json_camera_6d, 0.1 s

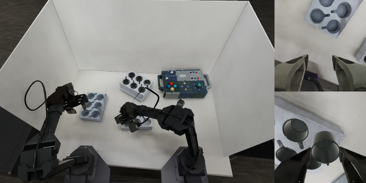R -67 189 978, -5 51 86, -89 37 -28, 49. L -332 108 868, 3 52 85, 92 -35 18, 46. Camera 1030, -2 -53 -85
{"right": {"position": [-0.067, 0.189, 0.978], "rotation": [0.461, 0.775, -0.431, -0.886, 0.373, -0.277], "gripper": 0.049}, "left": {"position": [-0.332, 0.108, 0.868], "rotation": [-0.393, -0.780, 0.488, 0.919, -0.349, 0.183], "gripper": 0.046}}

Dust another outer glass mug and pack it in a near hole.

{"right": {"position": [-0.066, 0.192, 0.988], "rotation": [0.456, 0.753, -0.474, -0.890, 0.380, -0.251], "gripper": 0.036}, "left": {"position": [-0.332, 0.108, 0.868], "rotation": [-0.394, -0.779, 0.488, 0.919, -0.350, 0.184], "gripper": 0.046}}
